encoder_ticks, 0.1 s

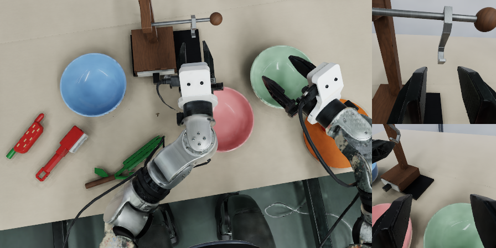R joints -20 -50 -11 -18 57 44 17, 346 -166 145, 80 52 -29, 51 -85 -12, 59. L joints -50 7 -34 -5 -38 29 55, 403 -21 163, 99 -7 -9, -7 -99 9, 30. Camera 146 27 816, 19 -2 -98, -12 -99 0
1816,1476,1924,1843,2700,2551,2247,59,1475,2127,1665,1987,1616,2382,2675,30

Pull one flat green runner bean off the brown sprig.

1816,1476,1924,1843,2699,2551,2247,60,1488,2129,1662,1944,1604,2411,2701,30
